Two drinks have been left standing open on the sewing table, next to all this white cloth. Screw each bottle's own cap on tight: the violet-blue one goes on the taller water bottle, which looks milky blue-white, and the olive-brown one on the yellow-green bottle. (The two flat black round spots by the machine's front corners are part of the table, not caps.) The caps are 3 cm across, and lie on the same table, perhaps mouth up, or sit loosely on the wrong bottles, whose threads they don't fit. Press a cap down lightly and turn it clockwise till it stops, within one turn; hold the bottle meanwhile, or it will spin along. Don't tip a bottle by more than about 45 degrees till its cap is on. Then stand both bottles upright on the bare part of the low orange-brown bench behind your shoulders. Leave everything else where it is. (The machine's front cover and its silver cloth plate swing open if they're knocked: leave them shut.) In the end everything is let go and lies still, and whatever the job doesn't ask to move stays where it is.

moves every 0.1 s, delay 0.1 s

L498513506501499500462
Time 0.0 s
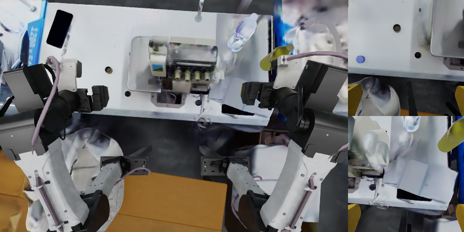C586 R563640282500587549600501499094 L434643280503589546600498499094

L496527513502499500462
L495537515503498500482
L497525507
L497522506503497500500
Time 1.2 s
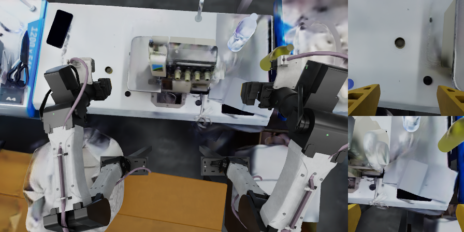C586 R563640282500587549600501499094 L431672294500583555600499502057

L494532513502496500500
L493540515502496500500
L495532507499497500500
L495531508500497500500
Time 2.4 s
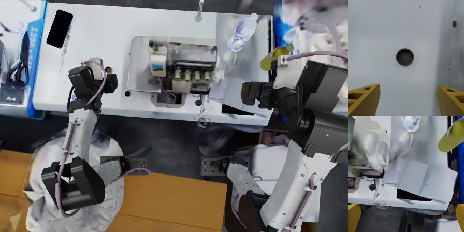C586 R563640282500587549600501499094 L427699307496578562600499507057

L497513503
L497511503500497500500
L497511503
L497511502
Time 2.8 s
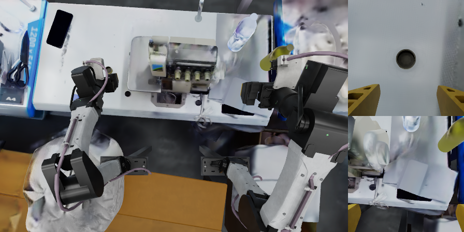C586 R563640282500587549600501499094 L426702308496578562600499508057

L497512502500498500500
L497509501
L498506499
L498504499
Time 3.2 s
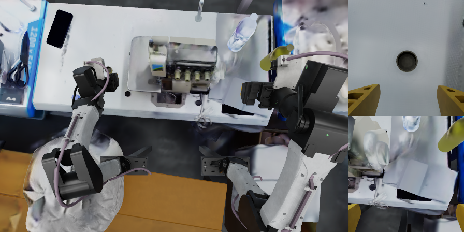C586 R563640282500587549600501499094 L426704309495578563600499509057

L498503500
L498503500
L498503499
L498503499
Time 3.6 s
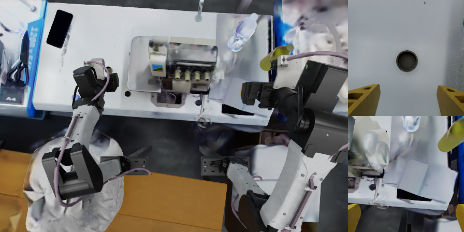C586 R563640282500587549600501499094 L426705309495578563600499509057

L498501499
L499500500
hold
hold
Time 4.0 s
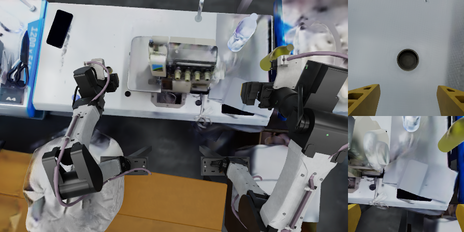C586 R563640282500587549600501499094 L426705309495578563600499510057

L499506507
L499512514
L499511512
L499507515
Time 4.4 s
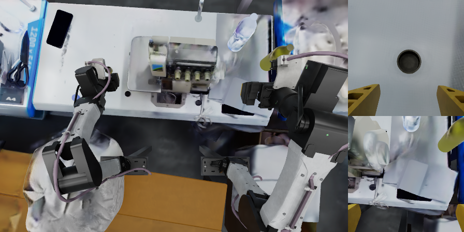C586 R563640282500587549600501499094 L425709310495579561599499510057

L499500521503500501500
L499500523503500501500
L499497518503500501500
L500495518503501501500
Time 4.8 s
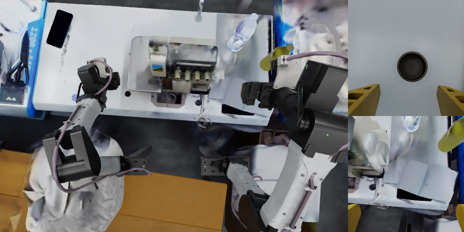C586 R563640282500587549600501499094 L424714312494580560599499511057

L500494518504501501500
L500495519504501501500
L501496517503501500500
L501495518
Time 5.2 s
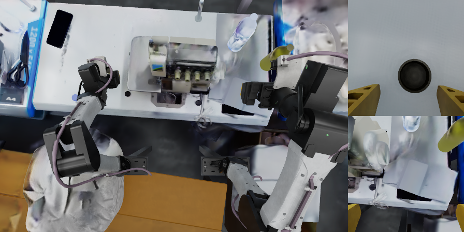C586 R563640282500587549600501499094 L424716314494580560599499512057

L502495518503501500500
L502495515503501500500
L503495512
L503495510
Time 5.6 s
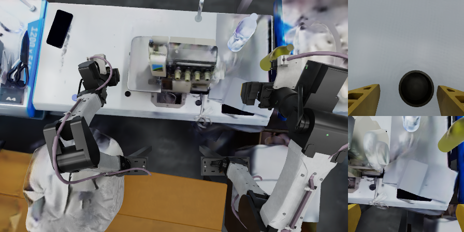C586 R563640282500587549600501499094 L423716317493579561599499512057

L503495509
L504495509
L504495509
L504495507
L503495505
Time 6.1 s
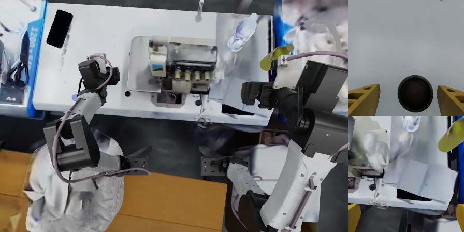C586 R563640282500587549600501499094 L423716318493578562599499512057

L502496503
L501497502
hold
hold
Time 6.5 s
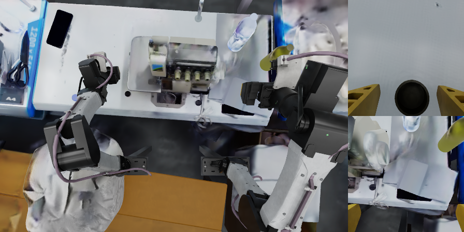C586 R563640282500587549600501499094 L424715319494578562599499511057

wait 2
R495499503505500502462 L502500500500500500460
R491497506509500504462 L503499500500500500460
R487494507513499506482 L503499500500500500465
R483490505515499508500 L501499500500500500472
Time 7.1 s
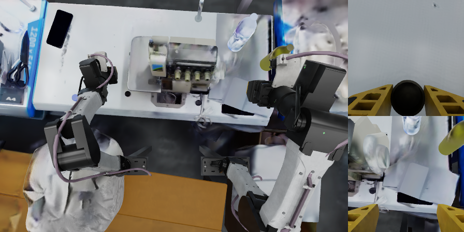C586 R563642284499585552600502499057 L425715319494578562599499511030

R480488505516498509500 L500499500500500501472
R479489505515498510500 L499499500500500501472
R478490504514498510500 L499485500
R478489503514497510500 L499470500
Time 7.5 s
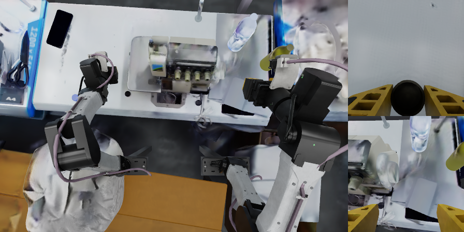C586 R559639287493575565600509500057 L425715319494578562599499510030

R480488502513497510500 L503457497502499498490
R481488501512497510500 L507445500506498496490
R483489500510497508500 L508448501507497495490
R484490499509497508500 L515454496506496491490
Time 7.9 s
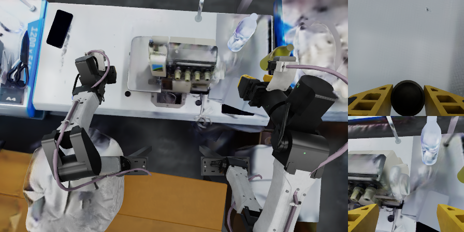C586 R555637289487565574599516503057 L426706317495581559599497512030

R485489499509497508500 L520459490505495487490
R485488499509497508500 L526459487505495484490
R488490498507497506500 L520466493505496487490
R488489498507497506500 L521467492505496486490
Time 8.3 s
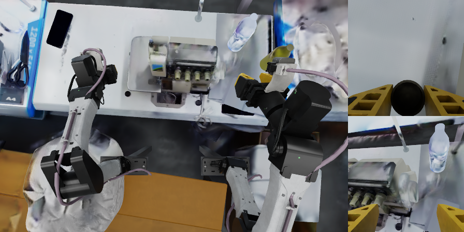C586 R552636289482558579597522506057 L432694313500580560598487517030

R487489498508497506500 L523466489504495485490
R486487498510496507500 L527461485504494483490
R488490497507497506500 L520466492505496487490
R488489497507497506500 L520466492505496486490
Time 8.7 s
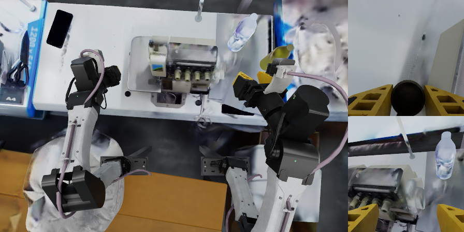C586 R550634290478551583596526509057 L438686309507579561594475522030

R488488498508496507500 L523467488503495484490
R486487497509496507500 L528463484503495482490
R485486496509495508500 L530457486503495480490
R485486495509495509500 L530457485502495479490
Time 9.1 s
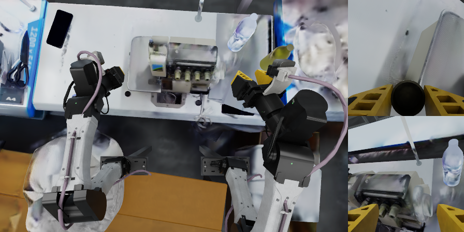C586 R548631290474543586594531513057 L445677304514577562588462527030

R485487495508495509500 L529462486501495480490
R485487495508495509500 L530464485500495479490
R485486495509495509500 L532464484499496478490
R485487495508495508500 L529467485499497480490
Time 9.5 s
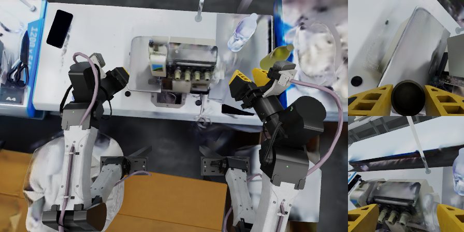C586 R545628290468533589591536519057 L454667299525574562578447532030

R485487494507494509500 L530466485498497479490
R484486494507493510500 L532467483496497478490
R486488493506493509500 L527472486497498480490
R485488492506493510500 L529471485496499479490
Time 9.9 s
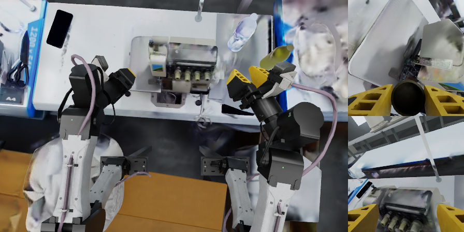C586 R542625290462523590587541526057 L463658295536571560566435537030

R484486492506492510500 L532470483494499478490
R486488492505493509500 L528474486495500481490
R485489491504492509500 L528471487494501481490
R484488491505491510500 L530470487492502480490
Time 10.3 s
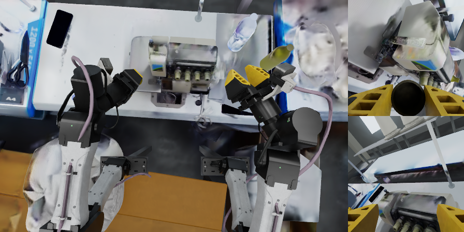C586 R539622289456514589582547533057 L471651291548567557553426542030

R486488491504492508500 L528473489493502482490
R485489490503491509500 L531474491492503481490
R485488490503491509500 L533476492489504481490
R486490490503491508500 L530477493490505483490
